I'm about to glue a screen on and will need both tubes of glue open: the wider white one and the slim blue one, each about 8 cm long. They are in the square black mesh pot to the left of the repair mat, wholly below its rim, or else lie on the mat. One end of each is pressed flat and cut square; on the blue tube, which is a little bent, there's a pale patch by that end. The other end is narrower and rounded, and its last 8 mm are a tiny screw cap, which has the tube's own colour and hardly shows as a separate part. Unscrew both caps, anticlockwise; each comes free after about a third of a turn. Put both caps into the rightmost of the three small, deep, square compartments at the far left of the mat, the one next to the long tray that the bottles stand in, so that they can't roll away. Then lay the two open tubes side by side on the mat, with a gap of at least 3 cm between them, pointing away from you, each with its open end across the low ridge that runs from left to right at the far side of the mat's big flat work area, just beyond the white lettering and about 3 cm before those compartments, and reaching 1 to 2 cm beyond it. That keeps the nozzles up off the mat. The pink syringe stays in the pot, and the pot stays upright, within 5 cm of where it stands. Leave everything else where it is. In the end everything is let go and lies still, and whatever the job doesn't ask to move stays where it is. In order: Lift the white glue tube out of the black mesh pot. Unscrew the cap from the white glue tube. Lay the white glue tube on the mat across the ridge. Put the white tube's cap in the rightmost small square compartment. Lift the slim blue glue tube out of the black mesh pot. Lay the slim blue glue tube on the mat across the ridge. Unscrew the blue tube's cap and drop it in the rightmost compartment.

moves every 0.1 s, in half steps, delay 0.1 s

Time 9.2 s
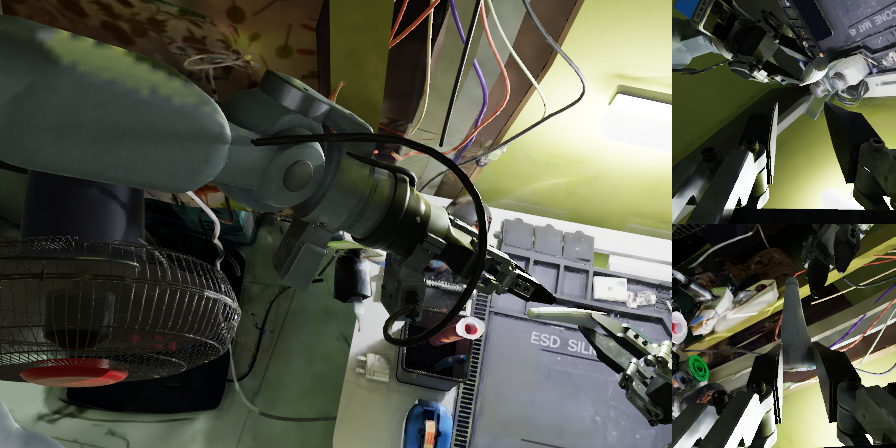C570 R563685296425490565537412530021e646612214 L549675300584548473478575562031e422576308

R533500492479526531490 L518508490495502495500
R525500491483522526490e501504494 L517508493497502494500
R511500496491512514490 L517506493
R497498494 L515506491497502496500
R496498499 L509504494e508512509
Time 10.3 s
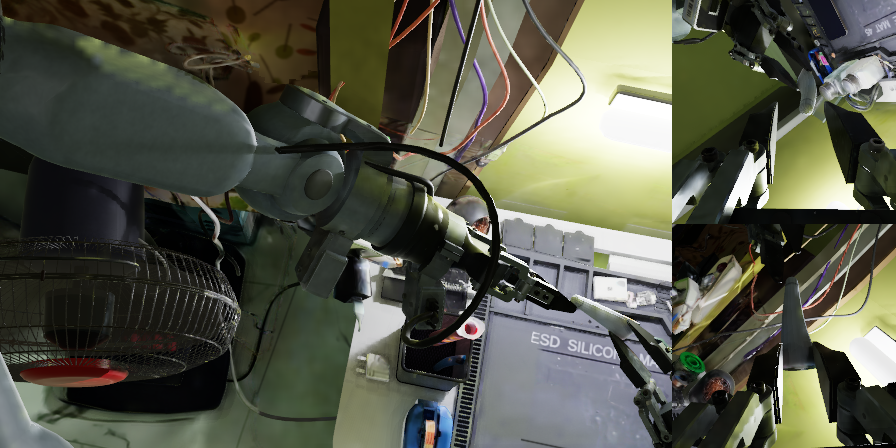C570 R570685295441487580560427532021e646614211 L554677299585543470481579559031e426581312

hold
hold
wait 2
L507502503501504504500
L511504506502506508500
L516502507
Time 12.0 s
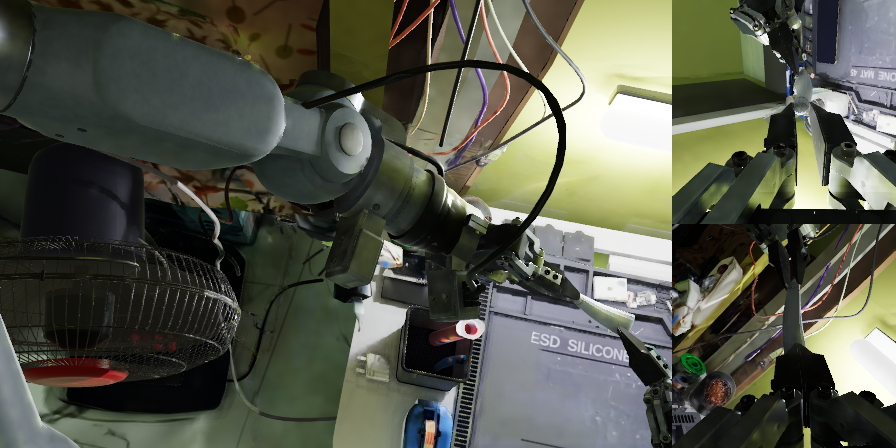C570 R570685295441487580560427532000e646614211 L556679301584545469453588502010e431580313

L499498496410452532491e500498500
L501494496412452531491
L499496496412450531491
L499494496410450532491e488508500
L500496498408450532491e476522503
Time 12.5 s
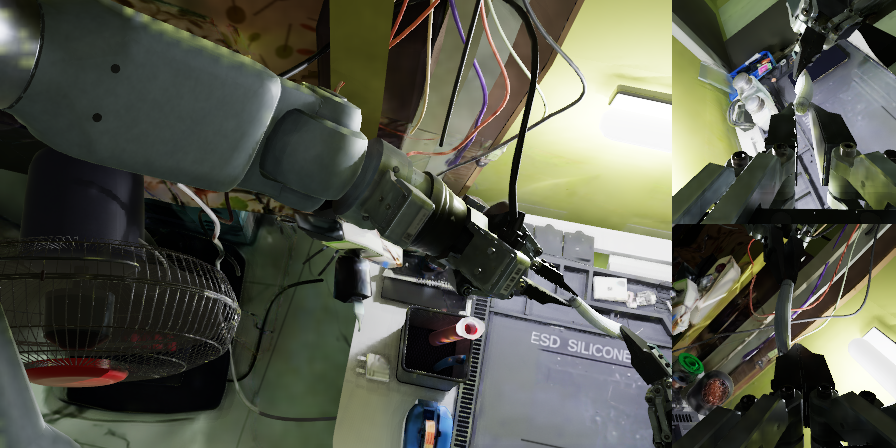C570 R570685295441487580560427532000e646614211 L555680300584546471452537421010e432579313

L504494497410450530491
L504492499412450531491
R504504497 L494486503450472516491
R511508494 L485480507488494500491e467504490
R520524490481514508500 L496510509519500502491
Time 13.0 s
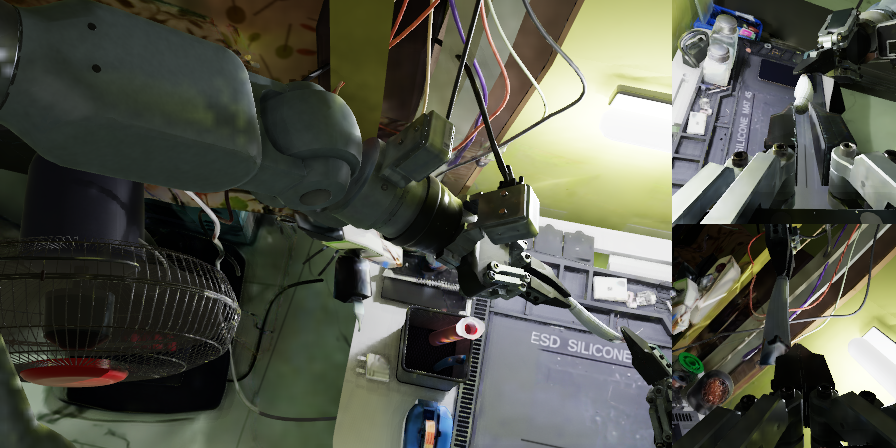C570 R571685294441486580560427532000e646614209 L553680299583547471485470406010e429582313

R524536489465530517500 L514542508538502507491
R519536482458538525500 L527572503547516513491
R517536484456542527500 L532592516552524518491
R519540484459544528500 L543602541557522519491
R516540487463546530500 L547608552557520519491e611530525
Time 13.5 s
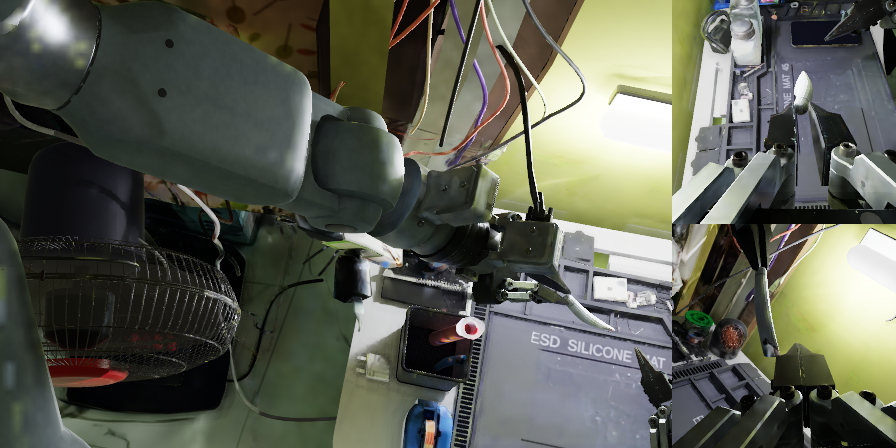C570 R579697292468509594580450532000e644614198 L559695304575564485475506403010e443580316

R510552488463546530500e514520624 L548606556551520519491e597550526
R504558487463546532500 L552598559544516518491
R500564490466546535500 L549590552536510519491
R499566494470546534500 L541586541530506519491e564574514
R498564498472542532500 L528580529524504520491e542582514
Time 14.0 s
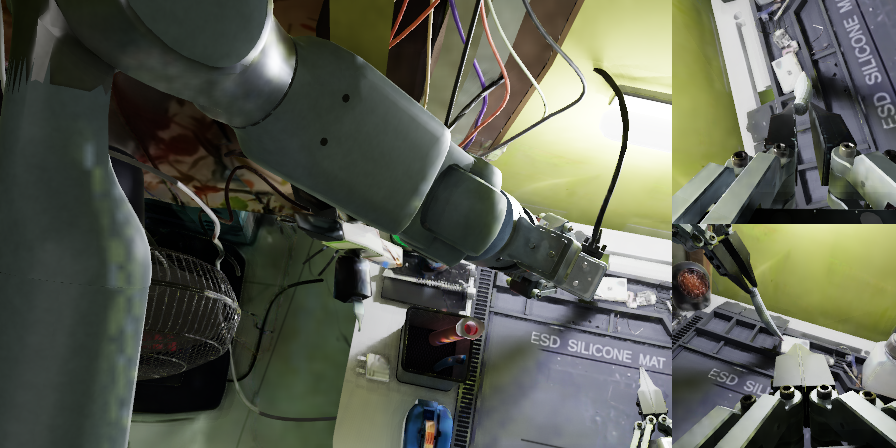C570 R585714289505537593598481502000e645621220 L571720318561579505457538418010e469588320

R498560500476540531500 L519576513519502523491
R500548502480534524500 L509568506518504527491
R500500500500500500500 L500500500500500500491
R500500500500500500500 L500500500500500500490
R510520490493510503500 L498524509508500511491
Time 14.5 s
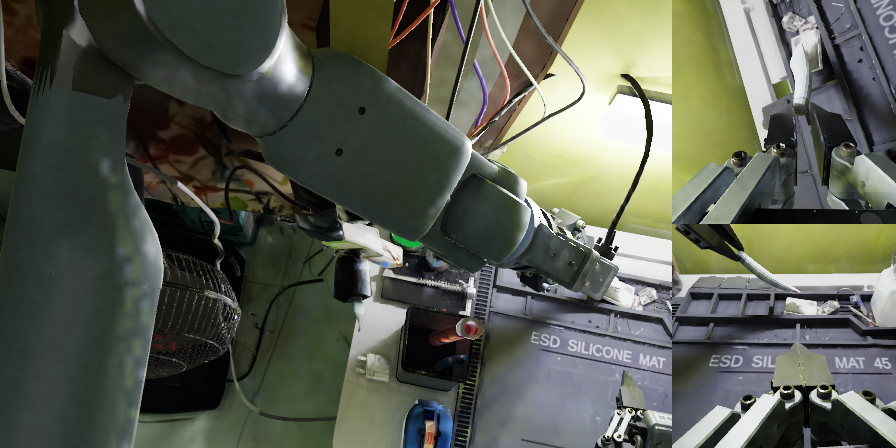C570 R586724288518552584598496482000e642628234 L573723321558581510455542421010e471594321

R495504505 L499508506
L497502505
Le487510505
Le487510505
hold
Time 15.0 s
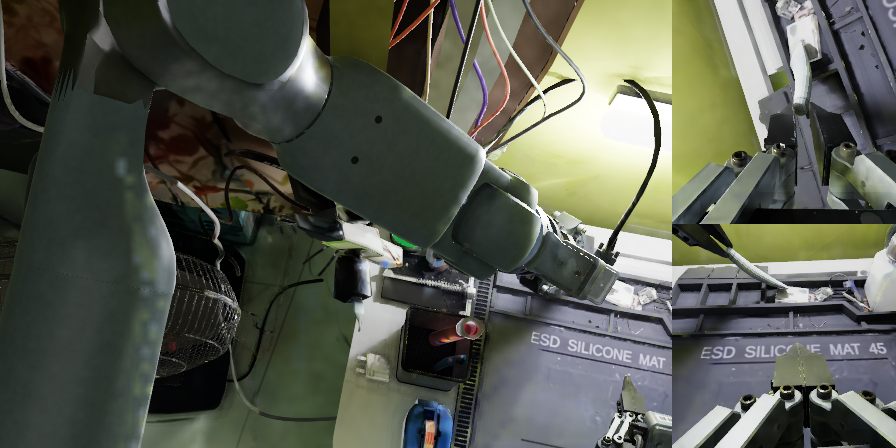C570 R586725288519553582598498479000e642628235 L572725322555582513453543423010e474595321

hold
hold
R494488513493484497538 L500478498
R489478525489470494538 L499456496
R485464536493462493530 L501426496505518485491e426488506
R479462539495458495511e516412403 L501414494509534472491e394498510
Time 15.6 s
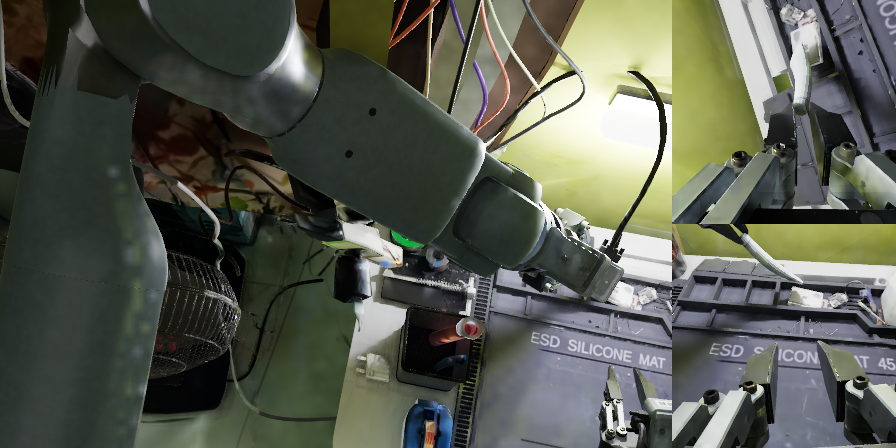C570 R584724291508557581600494494032e644619231 L573719321557581511452545424010e471592320

R479458537497458494500e509424388 L486424478517540482491
R478454535499458494500 L479434457530546498491
R478442523499454494500 L477436443537546503491e477438478
R486434511498454492500 L469442437538544505491e471448479
R494426491498456492500 L472446428537542503491
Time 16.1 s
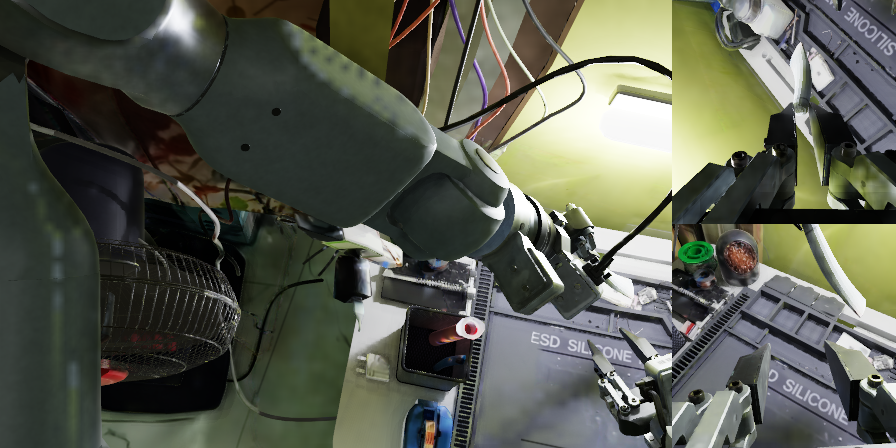C570 R577713298477561576593490536038e643595216 L569702314566575505433562460010e457582318

R493422477499456494500 L476448429537542501491
R498434470499462494500 L477462435533536502491e490460480
R501442471501466494500e450416473 L477468445533530502491e487474486
R501460473504468491500e471452455 L486474452527524501491
R507468482510468488500 L490478459523520504491
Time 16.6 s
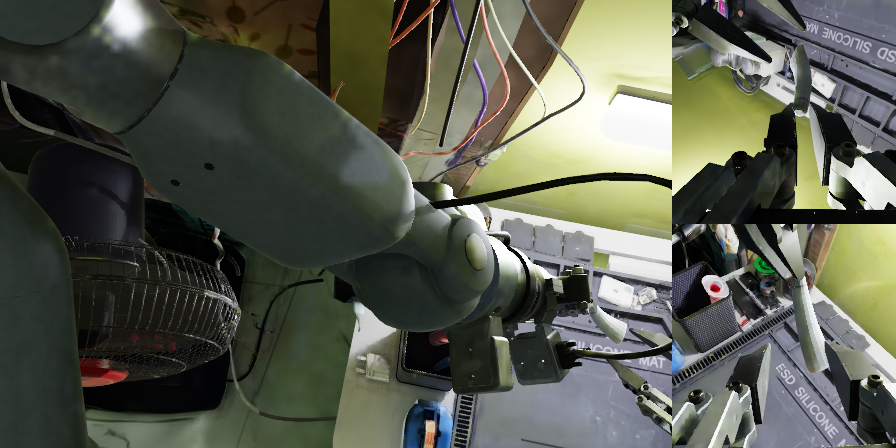C570 R573696293454563563573486567038e629565221 L564691300567574508426567503010e454571313

R506484491511470494500 L495488476513510502491
R506494497510472500500e523526459 L500494490e482520512
R506502501504486501500e523528461 Le477526517
R508498509
R502500502
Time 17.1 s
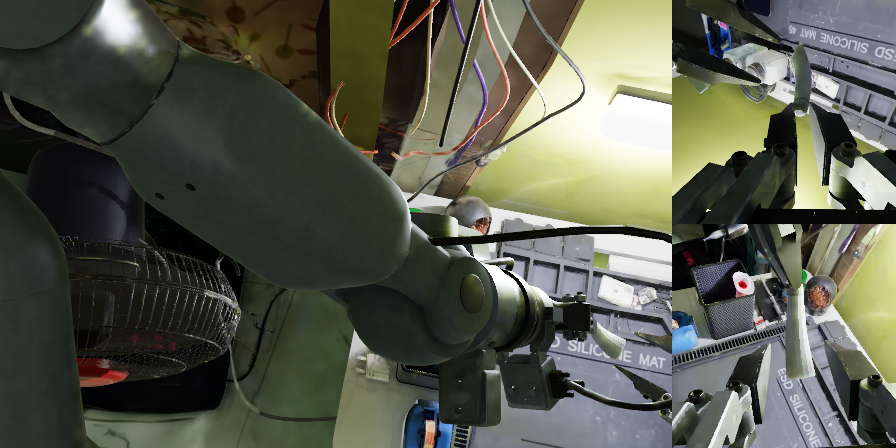C570 R574693291443560557557479579038e630565214 L563689296567574509425565513010e454570312

hold
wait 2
R491508508
R483516516
R478516521
R480516520500500498500e526542485 Le483518509
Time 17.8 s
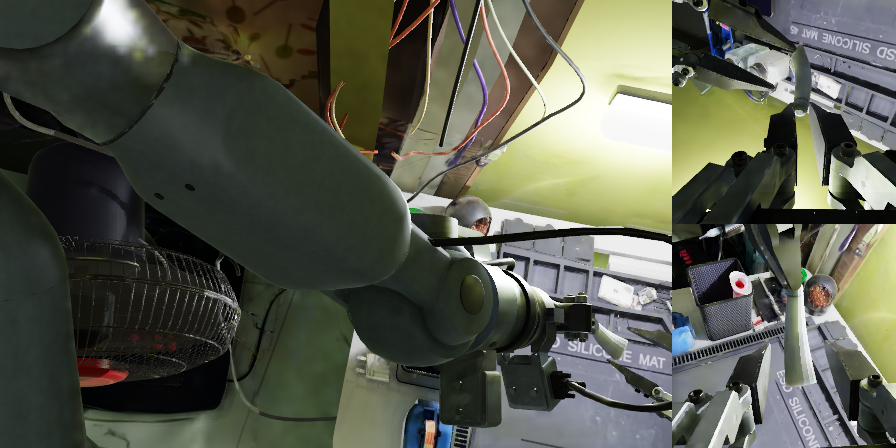C570 R572695293443560556557479579038e632568214 L563689296567574509426566513010e454571313

R485512515e521536484 Le482522512
R484506513
R489504506502498502462
R494502501500500502462
R500500502500500500475 Le487516509
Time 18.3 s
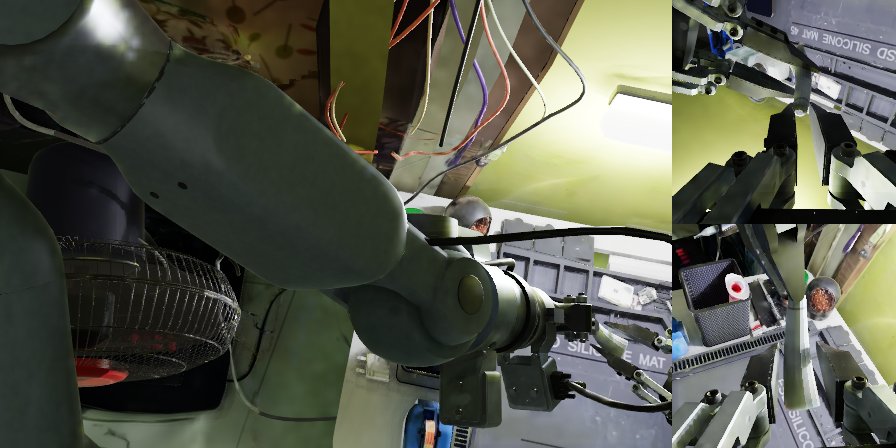C570 R569697296444560556557479580021e636575212 L563689296567574509426566513010e452573314

R500500500500500500485 Le487516509
R502502500500500498490 L498500500500500500517
R502500500500500500490 L498500500500500500517
R500500500500500500490 L498500500500500500513
hold
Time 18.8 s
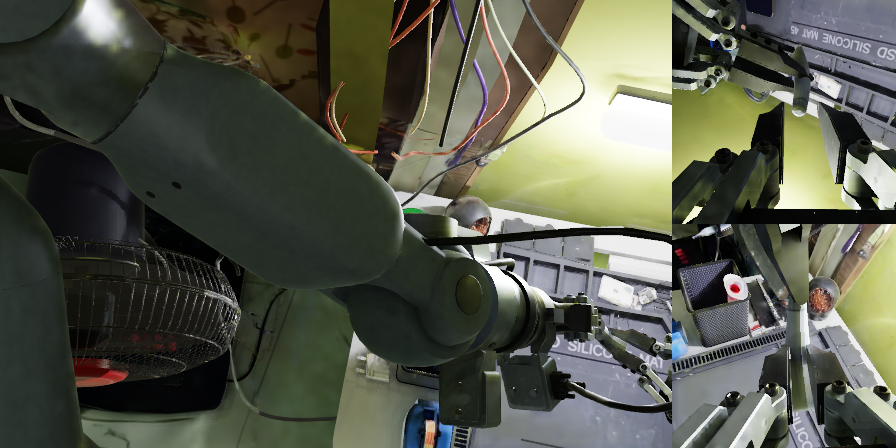C570 R569697296444560556557478580011e636575212 L563689296567574509426566513023e451574315

L498496500488508502500
L496494501478514504500
L498488521476512503500e450518504
L496488521474514503500e458524506
L500490518476512503500
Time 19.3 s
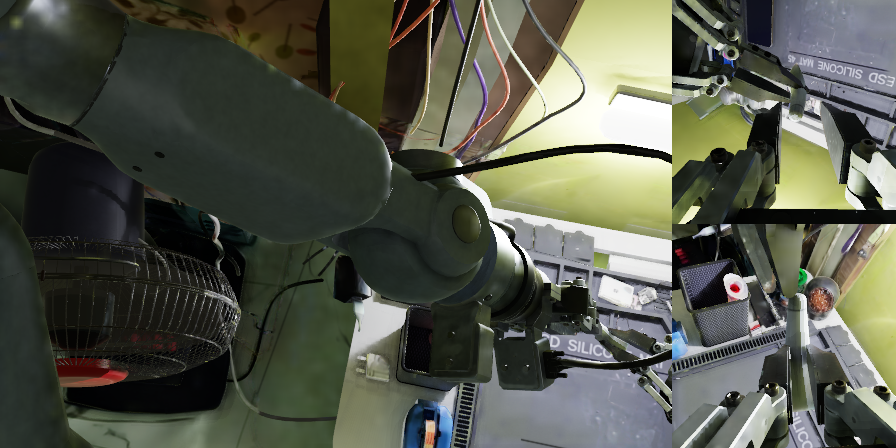C570 R569697296444560556557478580011e636575212 L562688295564576490425565511025e444576315

L501492518482508501500
L500496512490504500500
L502498510
hold
hold
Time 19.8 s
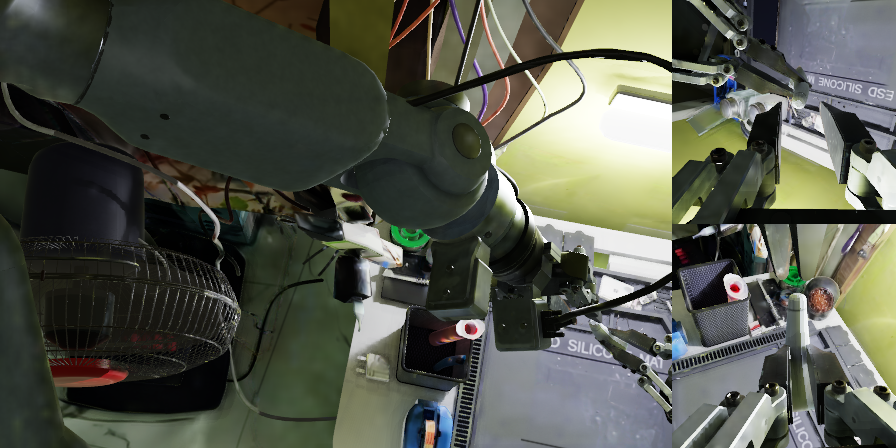C570 R569697296444560556557478580011e636575212 L562687297563575478425566508025e441579315

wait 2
L506506499
L512512498502498500500
L514514497
L511512496
L508508498500500500475
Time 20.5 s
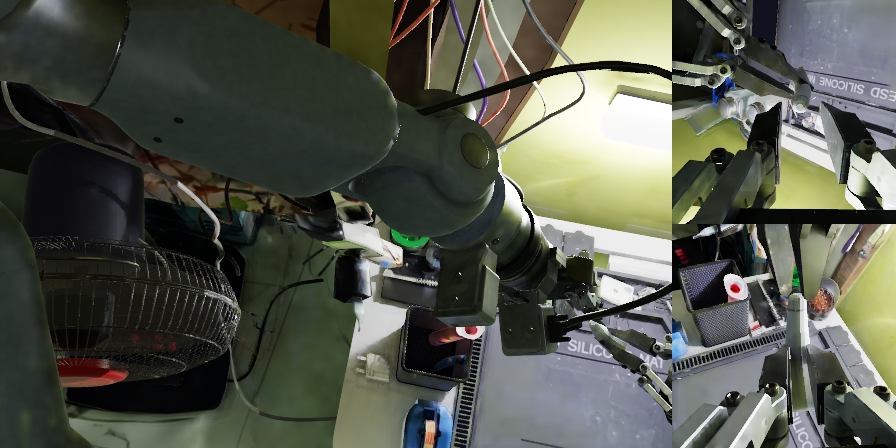C570 R569697296444560556557478580011e636575212 L564689296563575479425565507025e443580316

L504502501500500500475
L502500502500500500485
L502498502500500498491
L500498502471464508491
L500498502443430519491
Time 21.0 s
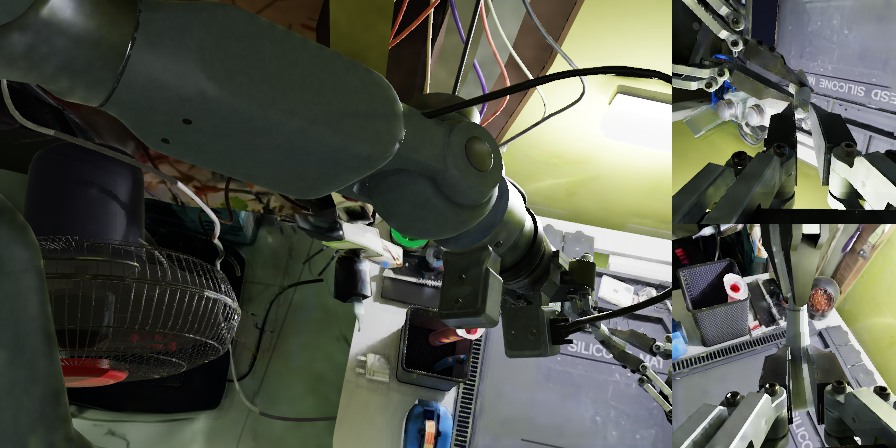C570 R569697296444560556557478580011e636575212 L564690296563575478424565500010e444582317

L500498502435420523491
L500498502435418521491
L500500500435418521491e468558512
L500500500435420521491e468562512
L502500500433420521491
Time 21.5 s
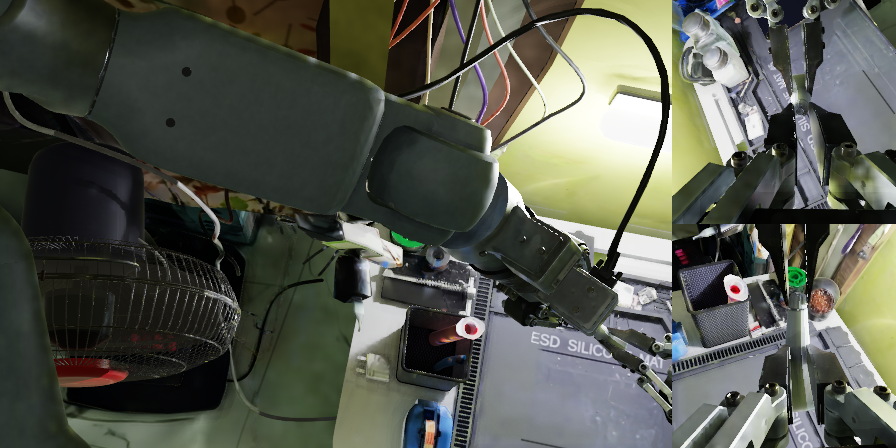C570 R569697296444560556557478580011e636575212 L563690296563575481447524418010e438591319

L500500498433420521491
L500500498435420521491
L500500498435420521491e496508501
L502500498433420521491e504490499
L500500498433418523491
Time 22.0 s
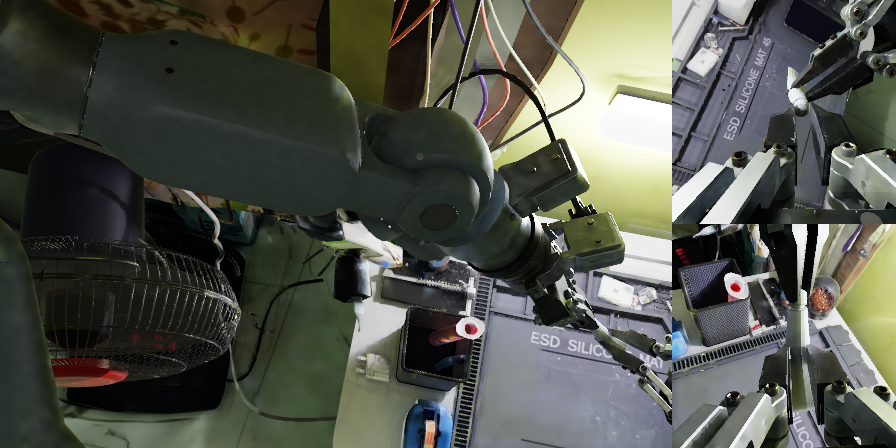C570 R569698296444561556557479580011e636575212 L563690295562576481520461410010e433601321

L500498498462452514491
L500498498491488504491
hold
hold
R506506499 L494490499
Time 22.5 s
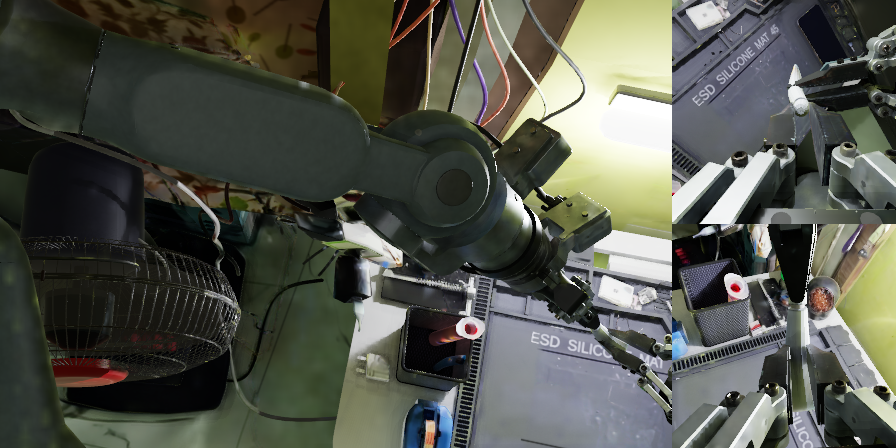C570 R569697296444561556557479580011e636575212 L563690295561577482547446431010e433601321

R509512496 L484480503
R522530500483520497490 L494510522515510501491
R540548504464540491490 L510544539529518501491
R527542503460546494490 L519584553540524504491
R518540500460546496490 L520606563546528507491e581504517
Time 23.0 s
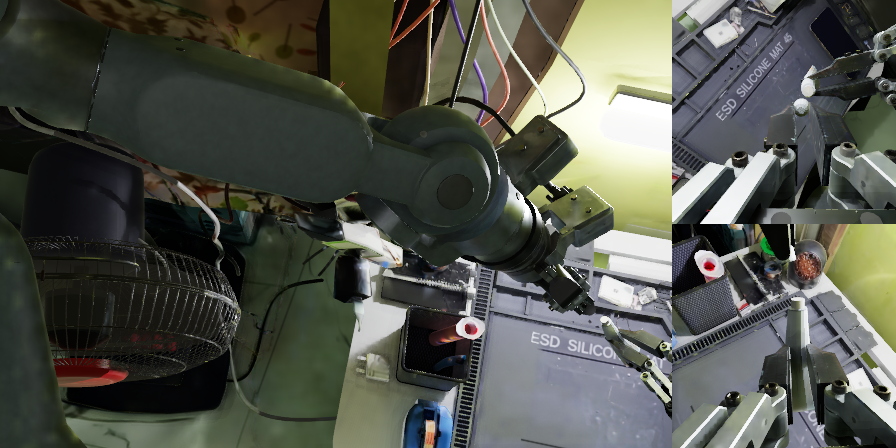C570 R574704297456570556571489570011e636575214 L563694301560579488540457419010e436601321

R522544498460548494490 L525612564549528509491e593506515
R522540500460550494490 L523612567551528508491
R524538495460548496490e517542525 L523604555546524507491
R526538495462548495490e512538542 L521598545542520506491
R530540498464550495490 L518582529536518505491e549560503
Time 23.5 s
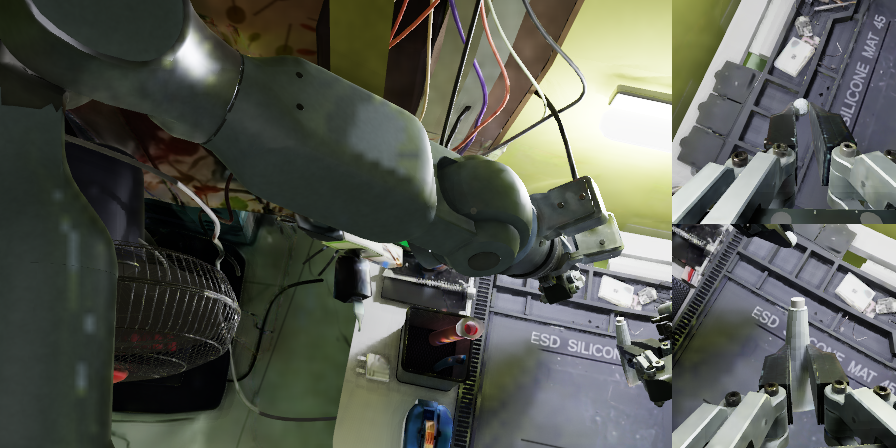C570 R582715295483591539595505530011e638580221 L570720316555583509518499402010e457606324

R532540496462548493490 L514576520531516504491e535566501
R532536496464546493490 L512562510523512504491
R531534500468542492490 L511550504519510504491
R527528501474534493490 L505526507511504504491
R523522504480528492490 L500510502e490528500
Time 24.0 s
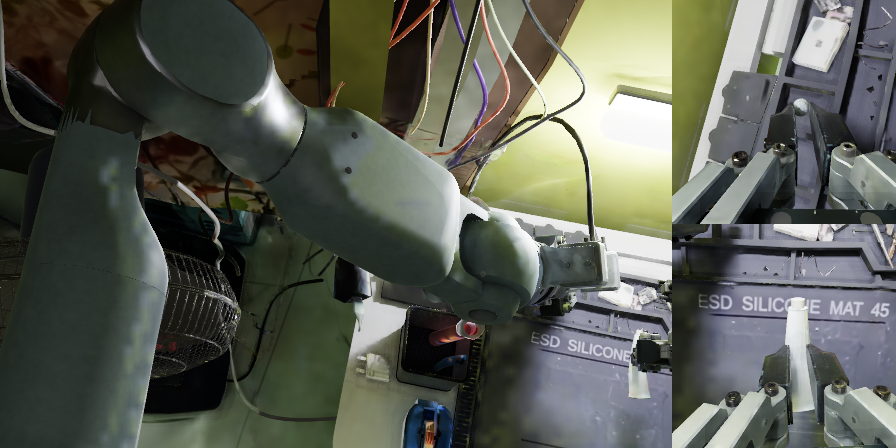C570 R589724292499599511599502486011e635582240 L574735319555581522506522403010e467617324

R515512503489514496490e496512523 L497502505e482522501
R507504505e504512501
R504502499
hold
R504502497
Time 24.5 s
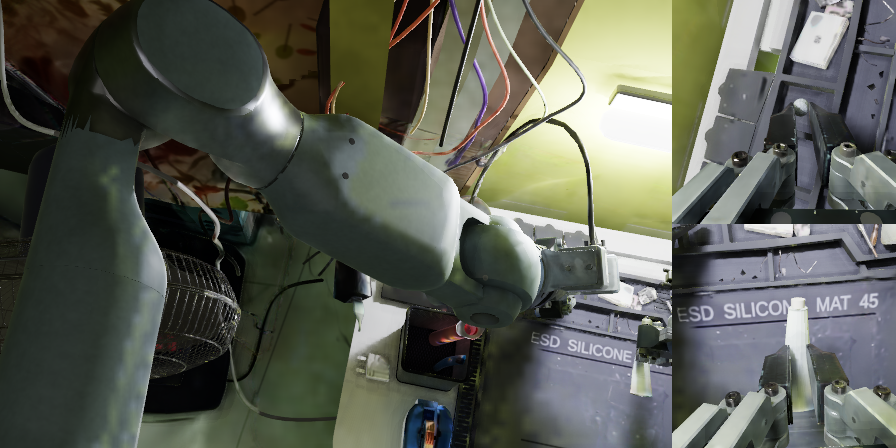C570 R591726293502600505597499477011e633583246 L574736320554581522506523403010e466620324

hold
L501508504
L503518506
L505522503
L504518501
Re509512492 L502510500500502500514e494518499
Re510516490 L500504498500502500510e490516500
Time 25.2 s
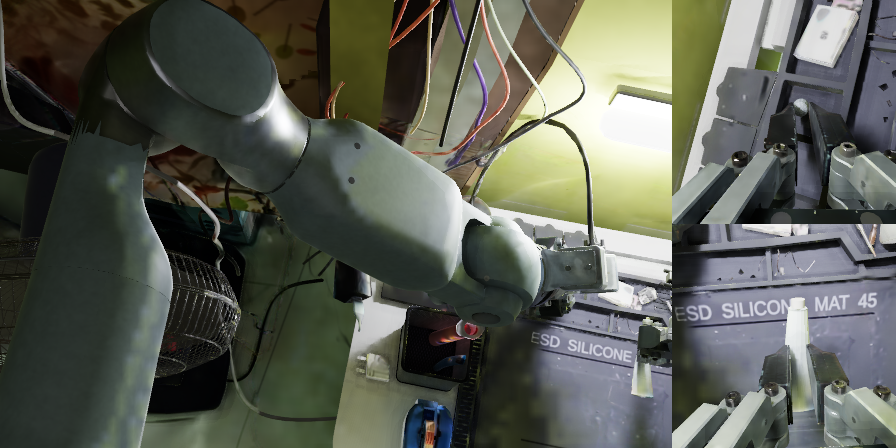C570 R592726292502600504597499477011e633584246 L575739321554581523505524403011e467622324

R496498503 L500502498500500500507
R498498502
L495488497
L491474496
R481516518 L480432492497504496500
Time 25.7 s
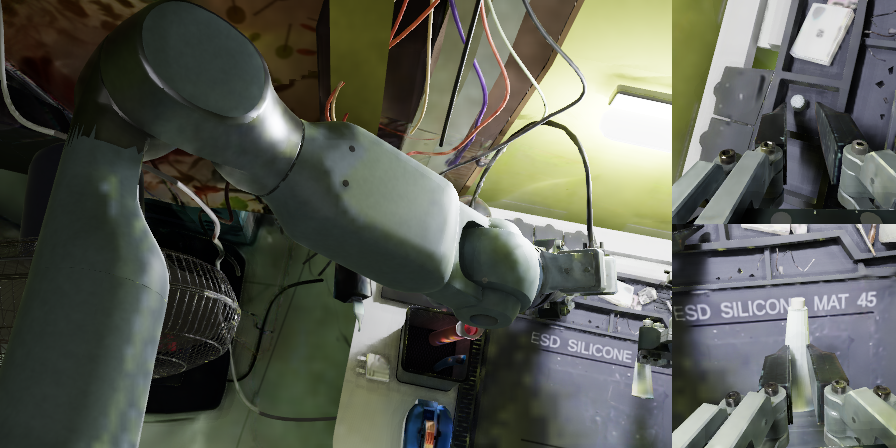C570 R591726292502600505597499477011e634586246 L574738320554581522505524403019e464622324

R463532532 L469400486495510493500
R460542534502498500490e487544558 L444386476495514495500
R465544531e492552544 L426390464496516499500
R481544516 L408408449494512501500
R493540507498502498490 L397424441494506499500
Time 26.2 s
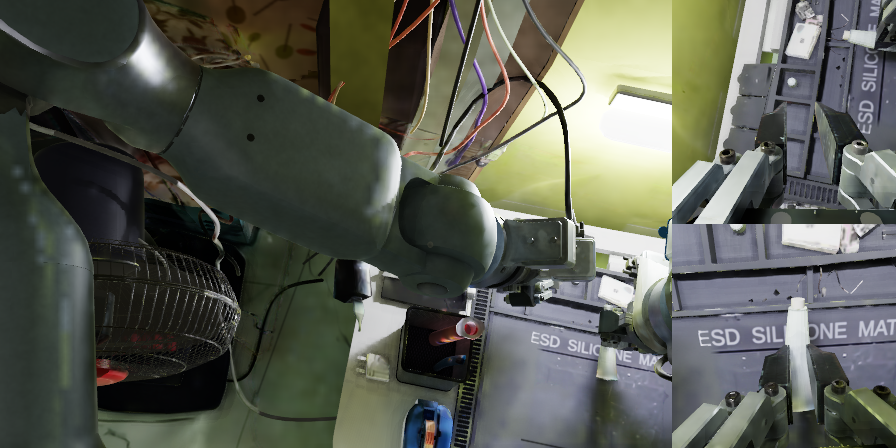C570 R584735299502600505597499478011e631593256 L561715316558580514497519402019e445605323

R500532500 L385454431490506500500
R500522500e508528500 L382472429490508502500
R500516500e513528491 L390496436491508504500e410466454
R500516500 L401510442489510506500e428472457
R500508500 L425528451487506507500
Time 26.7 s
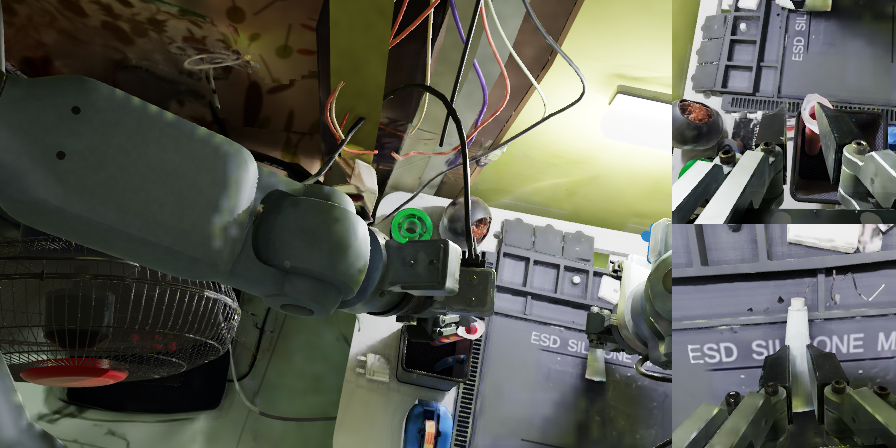C570 R583741299503600504597498477011e631599259 L533707301557582504491511401019e420595314

L447538459487502507500
R500500500500500500520e510512488 L482542471487506498500
R500500500500500500520e511516486 L509540484488508490500
R500502498500500502516 L508526500493504495500
R502500500500500500505 L500512502
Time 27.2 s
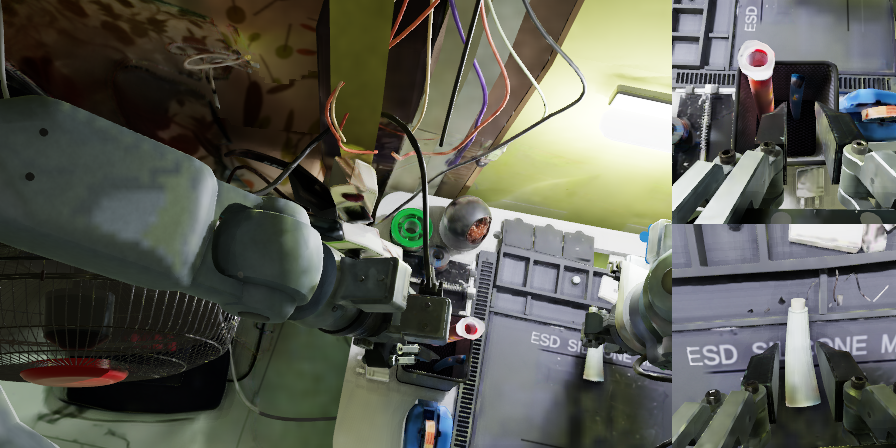C570 R583742299503600505597498477028e632601258 L527715294558581493485502401019e415597312

R502482500
R502464500
R497458505512482508500
R494462503519464515500
R496470491517462515500
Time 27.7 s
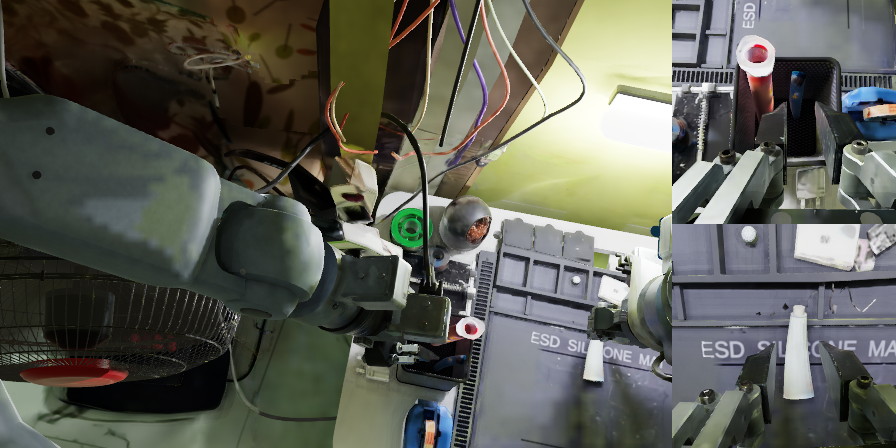C570 R584735301499599510599502486030e635598251 L527716294558581492485501401019e415598313

R495470493517464513500
R495476495514472511500
R497480494510478510500
R499490496505488505500
Re499492496
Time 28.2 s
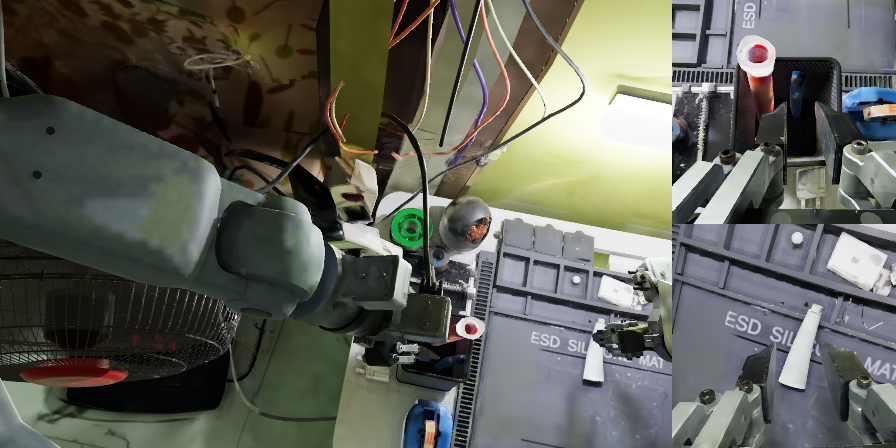C570 R583730301485597520598512514030e641598235 L527716294558581492485501401019e415598313

Re497492505
hold
hold
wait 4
R496492503515488493500 L506518501509508502500
R491486506528474486500 L512536500517516505500
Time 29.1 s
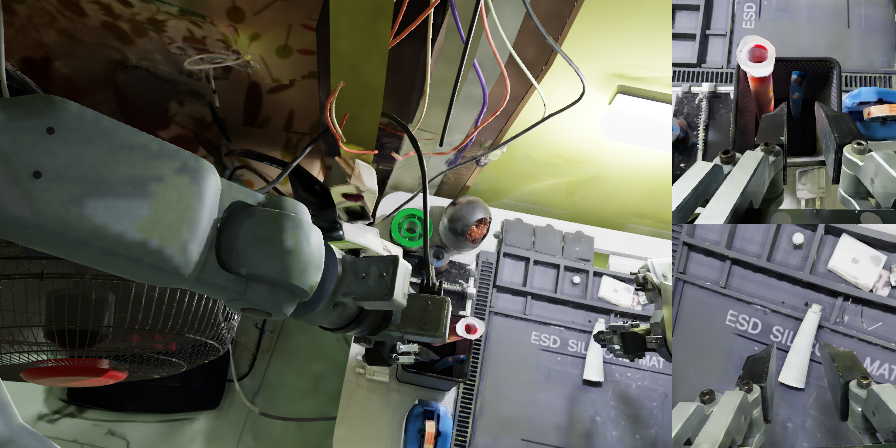C570 R583729301486596523598511516030e641597234 L527716294557582492484502401019e416598313

R481480498536466485500 L518540497511512504500
R482478500541460482500 L517536495
R478478494541460480500e508506466 L518530500
R476478494541460480500e504506471 L520528498
R476476492539460480500 L516522499
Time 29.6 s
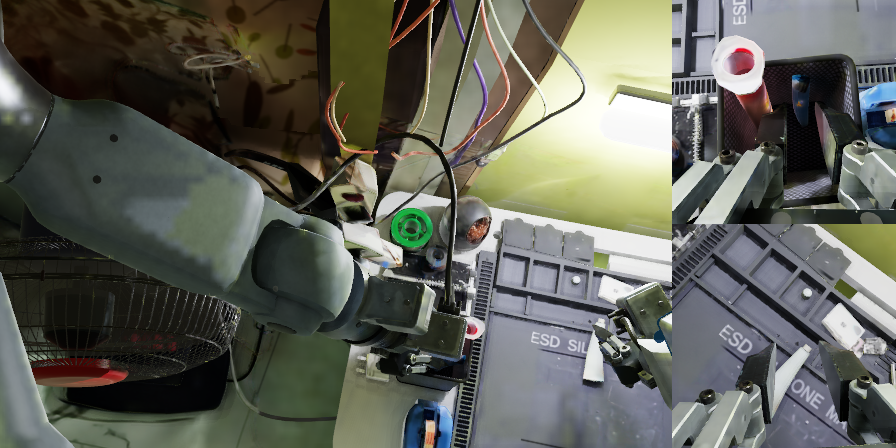C570 R580722305490584553586481547030e644599225 L531725294555583494477508403019e426602318

R480476494539462480500 L510516498
R485474495539462478500 L506508499500500500481
R489476494539462478500 L504502499500500500481
R489474494540460476500 L502500502500500500490
R495474493540462474500
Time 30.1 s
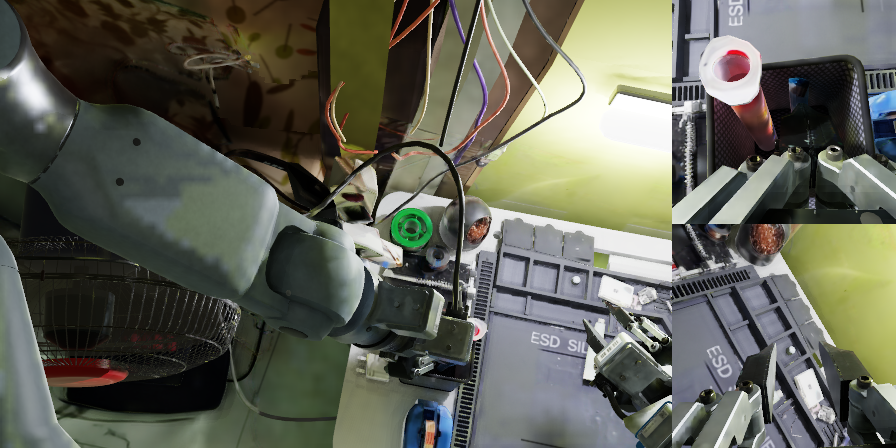C570 R574713306480561577557444560030e644600220 L533727293555583494477508403000e429605320

R498474490540460476500e500496492
R500474488540458476500e499494494
R508474488540460474500 L496478501
R506472487540460474500 L490456502
R506470487540460474500 L487426505
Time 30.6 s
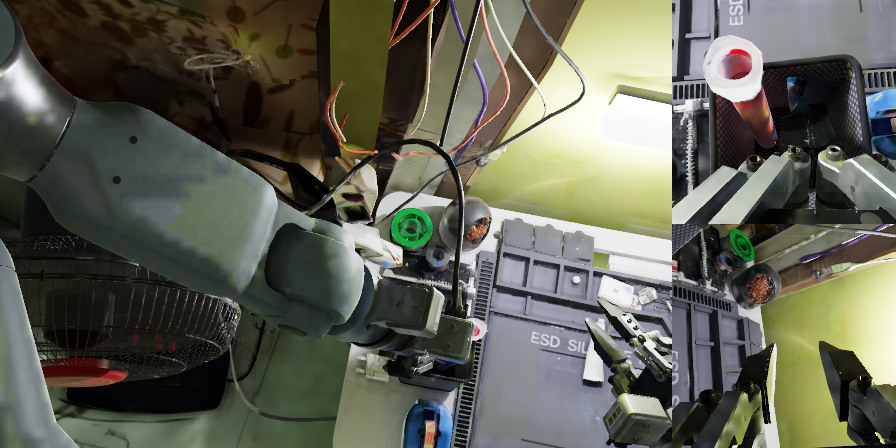C570 R570703303458535584519413546030e644598221 L532725293554584493477507403000e427603319

R508470488538458476500 L482412503
R508468490540458476500 L483402505e439444457
R512470489542458474500e497490507 L482402503e437444451
R512474489540458474500e498490509 L498410502482480491500
R513476493540458474500 L513420504464462485500
